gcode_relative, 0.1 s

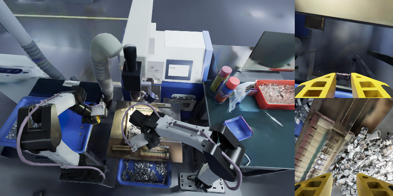R 159 -26 112, 4 6 -100, 85 53 6, 27. L 274 267 79, 7 -37 -92, -99 -17 0, 16. Camera -85 -30 872, 55 3 -84, 7 -100 1

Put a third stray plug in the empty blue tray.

T1 G91 G1 X3.2 Y3.6 Z0.5 A-0.3 B0.1 C1.6 S27.0
T2 G91 G1 X3.0 Y14.6 Z-2.6 A0.8 B0.7 C1.9 S11.1
